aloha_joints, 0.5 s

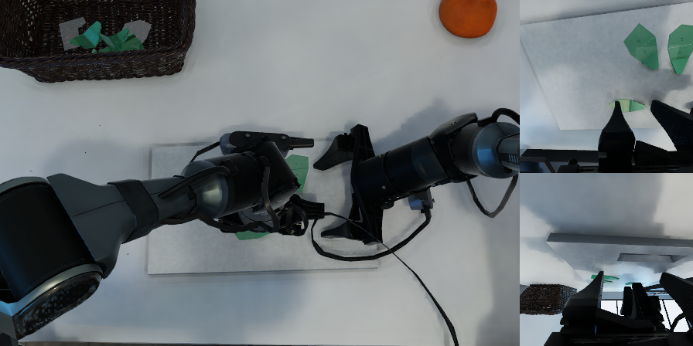R joints 20 114 -45 76 41 37, 251 -66 26, -6 65 -75, -100 -9 0, 95. L joints -55 115 -67 5 49 -58, 212 30 30, 2 5 -100, 0 -100 -5, 54. Camera 4 -4 851, 32 4 -95, 3 -100 -3
[-0.965, 2.004, -1.161, 0.093, 0.849, -1.008, 0.54, 0.345, 1.987, -0.781, 1.323, 0.712, 0.652, 0.95]

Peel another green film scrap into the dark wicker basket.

[-0.973, 2.027, -1.146, 0.086, 0.850, -1.021, 0.54, 0.348, 2.029, -0.759, 1.302, 0.642, 0.678, 0.95]
